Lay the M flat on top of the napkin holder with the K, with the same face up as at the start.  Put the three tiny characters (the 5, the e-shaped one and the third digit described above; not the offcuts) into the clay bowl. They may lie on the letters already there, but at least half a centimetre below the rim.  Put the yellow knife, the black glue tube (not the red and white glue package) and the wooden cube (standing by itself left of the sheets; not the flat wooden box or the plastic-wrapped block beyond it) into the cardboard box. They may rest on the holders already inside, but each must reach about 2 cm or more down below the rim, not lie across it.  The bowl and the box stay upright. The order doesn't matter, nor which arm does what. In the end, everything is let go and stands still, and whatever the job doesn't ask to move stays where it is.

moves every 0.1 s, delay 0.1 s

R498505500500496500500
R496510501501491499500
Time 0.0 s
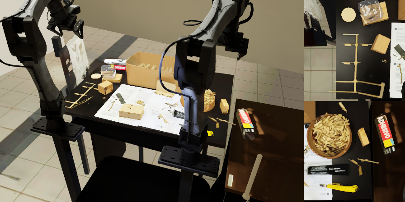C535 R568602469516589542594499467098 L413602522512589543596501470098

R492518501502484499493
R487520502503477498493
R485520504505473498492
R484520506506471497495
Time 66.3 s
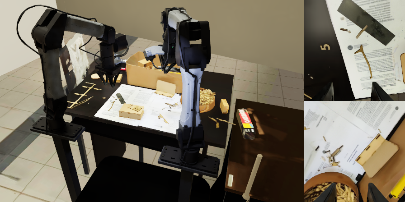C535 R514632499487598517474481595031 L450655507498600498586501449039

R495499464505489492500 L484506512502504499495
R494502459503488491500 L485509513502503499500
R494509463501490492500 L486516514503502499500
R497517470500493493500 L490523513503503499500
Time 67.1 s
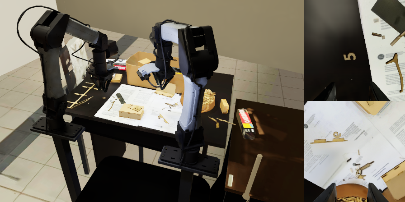C535 R510642480495599511457488590031 L441666511497600497585501448034

R499539494497500497500 L502503508503502499500
R499540494497500496500 L501502506
R499529496498500497500 L499502504
R499525496499500497500 L499501503
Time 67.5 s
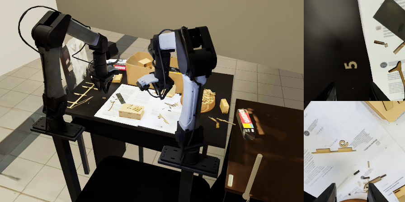C535 R510653478497600506457493590031 L442668513499600499585501447034

R500522497499501498500 L499501502
R501524494498501497500 L499501502
R501522493497501497500 L499501502
R501518494498500497500 L499501502
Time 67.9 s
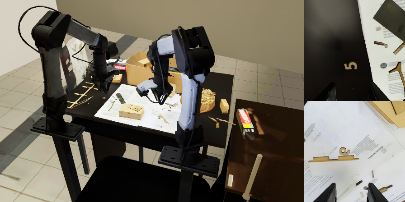C535 R509659478498600504457495590031 L442668513499600499585501447034

R501515494 L499501502
R502514493 L499501502
R502514492498500498500 L499501501
R502514493498500497500
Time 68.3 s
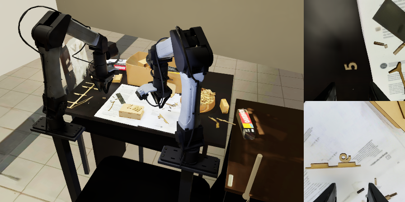C535 R509663478498600504457496590031 L442668513499600500585501447034

R502514493497500497500
R502513492498500497500
R503510492
R503507492
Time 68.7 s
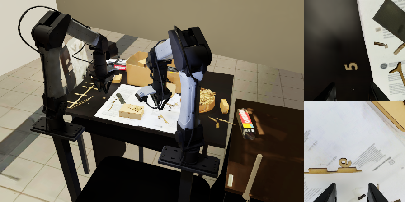C535 R509666478499600502457498590031 L442668513499600500584501446034

R503505493
R503504493
R503504493
R503503494
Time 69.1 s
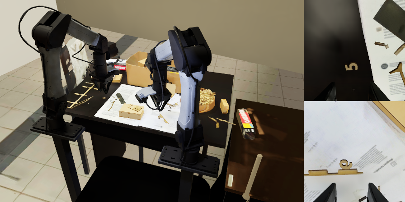C535 R509667477499600502457498590031 L442668513499600499585501447034

R503502495
R503502495
R503502495
R502502495
R502502495
R502502495
R502501496
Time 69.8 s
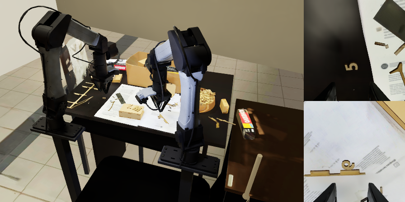C535 R509667476500600502457499590031 L441668513499600499585501447034

R502501496
R501501497
R501501497
R502501497
R501501497
R502501497
R502501497
R502501497
R501501497
R501501497
R501500497
R501500498
R501500498
R501500498
R501500498
R501500498
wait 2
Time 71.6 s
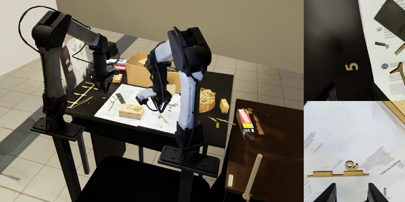C535 R509668476501600501457500590031 L441668513499600499585501447034

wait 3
R499507500
R498515500
R497520500 L499510500
R497520502 L499521500
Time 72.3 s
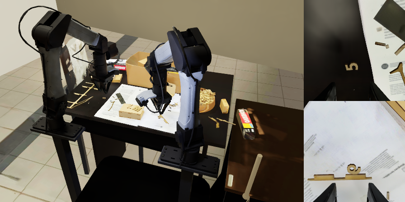C535 R509670475501600501457500590031 L441668513499600500585501447034

R497519504 L498525499
R498518504 L499524500
R499517503 L501518502
R499517502 L502515504
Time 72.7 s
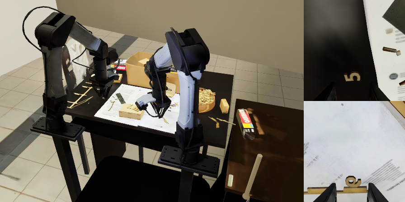C535 R509674475501600502457499590031 L441675512498600498585501447034

R499517502 L502516502
R499516503 L501515501
R499513502 L501513501
R500511502 L501513501
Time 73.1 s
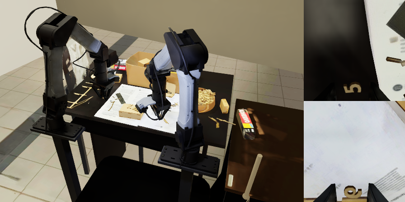C535 R509677475501600502457499590031 L441678513498600499585501447034

R500511502 L501513501
R500511501 L501513501
R500511501 L501513501
R500511501499500500495 L501513501501500499495
R500511501499500500495 L501513501501500499495
R500511501499500500494 L501513500500500499494
R500511501499500500494 L500513500500500500494
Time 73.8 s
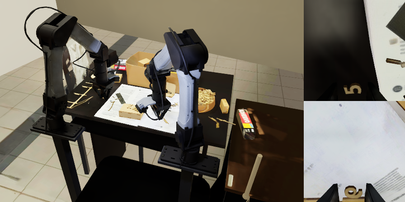C535 R509677475501600502457499590026 L441678513498600499585501447029

R500511501499500500494 L500513499500500500494
R500511501499500500494 L500513499499500500494
R500511501499500500494 L499511498499500500494
R500511501499500500494 L499511497499500500494
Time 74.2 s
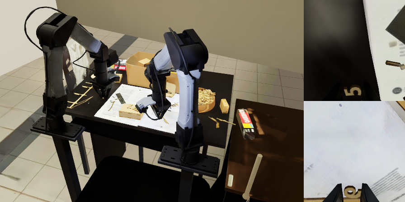C535 R509677475501600502457499590018 L441678514499600500585501447021

R500511501499500500494 L498511497499500500494
R500511501499500500494 L498509496499500500494
R500511501499500500495 L498509496499500500494
R500511501499500500495 L498509496498500500495
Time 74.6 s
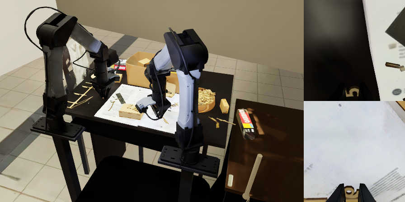C535 R509677475501600502457499590015 L442678514499600501585501447016

R500511501499500500507 L498509496498500501495
R500511501 L498509496498500501507
R500504501 L498502496
R500497501 L498495496
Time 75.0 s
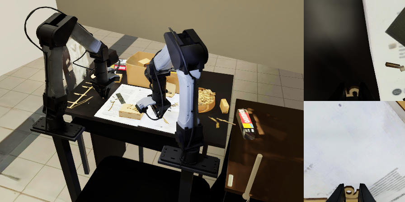C535 R509677475501600502457499590015 L442678514499600501585501447015

R500497501 L498496496
R499497502 L499496497
R499497502 L499496498
R499497502 L500496499
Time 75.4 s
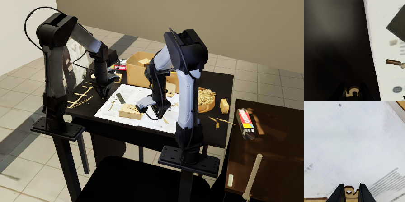C535 R509677475501600502457499590015 L441678513499600500585501447015

R499497502 L500496500
R499497502 L501496500
R499498502 L501496500
R500498501 L501496500
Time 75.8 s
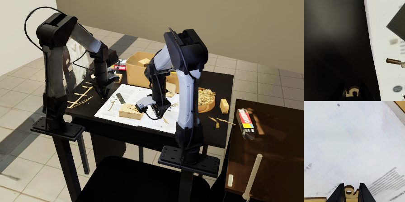C535 R509677475501600502457499590015 L441678513498600499585501447015

L501496500
L501496500
L501496500
L501496501
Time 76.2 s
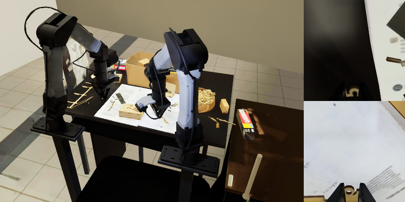C535 R508677476501600502457498590015 L441677513498600499585501447015

L501497501
L501497501
L501498501
L501498501
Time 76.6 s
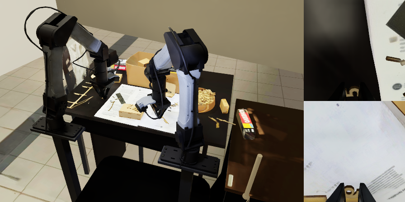C535 R509677475501600501457499590015 L441677513498600499585501447015

L501498501
L501498501
L501498501
L501498501
L501498501
L501498501
R499488500 L501487501
R499477500 L501475501
R503466502500504500500 L505463501502502498500
R507460502501509501500 L508457499503504497500
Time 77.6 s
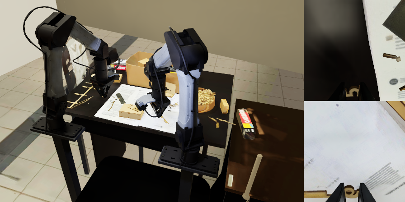C535 R508675476501600500457500590015 L441675513498600499585501447015

R514455502500516501500 L515456494503508496500
R520454501500522500500 L521456490503512496500
R526462502499524500500 L532465488503515496500
R529471502499525499500 L538473487503515495500
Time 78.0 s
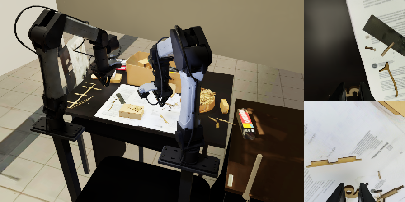C535 R512662479500600502470498595015 L446659515503600506581501442015

R526480500498520499500 L533485489502512496500
R526486502499519499500 L535492489502511496500
R528489505500520500500 L539495491502511495500
R525492505500518500500 L538497493502510495500
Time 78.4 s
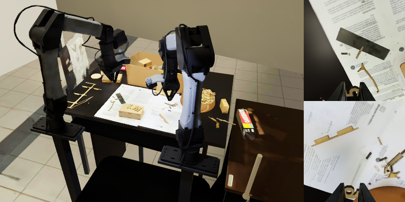C535 R521656481501600500492500600015 L457653512508599510573501432015

R528494509501519500500 L542500494503510495500
R530496511501519500500 L545503495503510495500
R527499510500517500500 L543504496503509495500
R530500511500518499500 L545503497504509494500
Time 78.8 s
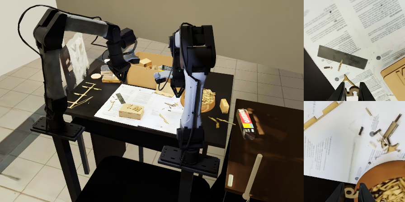C535 R531654484501600501512499599015 L468651510513598512565501424015

R531500512500519499500 L547502498504509494500
R528499511500517499500 L543502498504509494500
R531499513500519499500 L542502498504508494500
R535500513500521499500 L537503498504508495500
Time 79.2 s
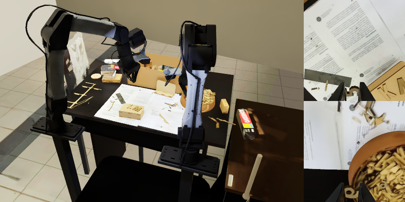C535 R541655487501600500530500595015 L480650508519597514557501418015

R528500510500517499500 L530504499503506496500
R525504508500517499500 L522505501502504497500
R521507507500517499500 L513505501501502498500
R520515508500513499500 L510505502
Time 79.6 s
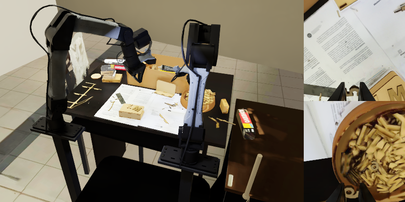C535 R550655490501600500548500588015 L486650508522596515554501416015

R520522509501508499500 L510505502
R515517508502504499500 L510505502
R510519508503502499500 L510505502
R506520505 L509505502
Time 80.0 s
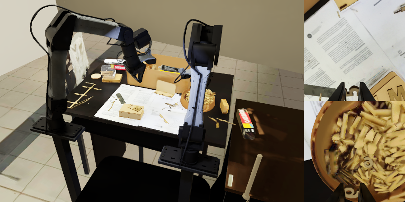C535 R556660492501600498556501583015 L486650508522596515554501416015

R504523504 L509506502
R503520503 L509506501
R503517504 L509506501
R503514503 L509506501
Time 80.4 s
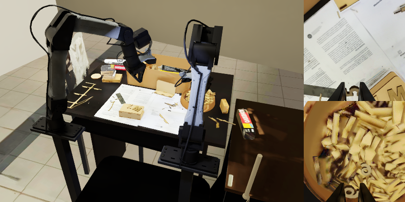C535 R556665493501600499556501583015 L486650508523596515554501416015

R503514503 L509506501
R503515501 L509506501
R503515501 L508505501
R503514501 L506503500
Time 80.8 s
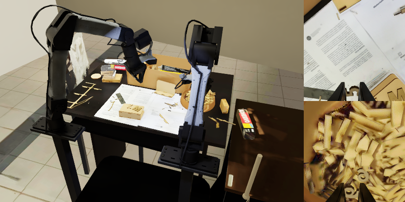C535 R557668493501600499557500582015 L487651508523596515553501415015

R503512501 L504500500
R502509501 L503499501
R501507500 L502499500
R501505499
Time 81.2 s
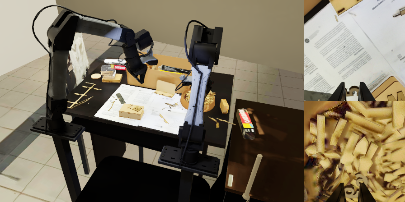C535 R557670494501600500557500582015 L488651508523596516553501415015

R501505499
R501505499
R501505499
R500505498
R501505498
R501505499
R501505499
R501505499
R500505499
R500505499
R501505499
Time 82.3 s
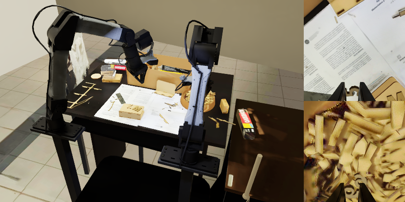C535 R558670494501600500557499582015 L488651508524596516553501415015

R501504499
R500504499
R500504498500499500514
R500504498500499500513
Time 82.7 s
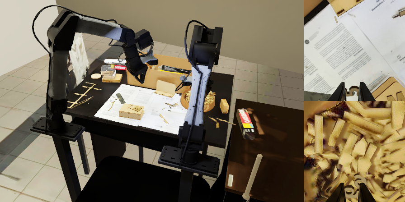C535 R558670494501600500556499583017 L488651508524596516553501415015

R500504498499499500508
R500503499
R500503499
R501502499
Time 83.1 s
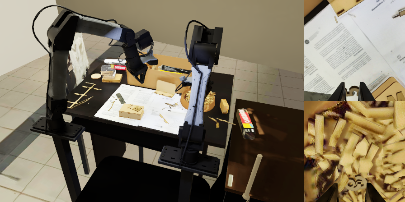C535 R558671494501600500556500583027 L488651508524596516553501415015

R501502500
R500502500
R500501500
R501501500
hold
R501493499502503500500
R502484499504508500500
R503470497506514501500
R503456496509520502500
R505446493511524502500
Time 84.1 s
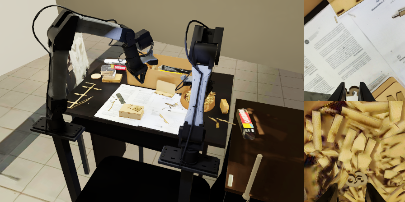C535 R558669493500600501562499579027 L488651508524596516553501415015

R506443491512526503500
R508447487511527503513
R510450485510527504513
R507464489508520503508
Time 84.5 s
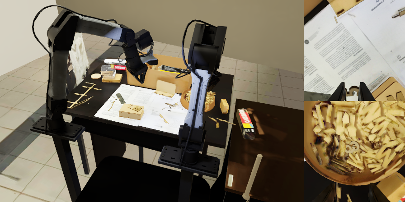C535 R561654490500599512579493561036 L488651508524596516553501415015

R508464488508519503510
R509462486509520503509
R507467490508517502505
R508460489510519501510 L512500498501502499500
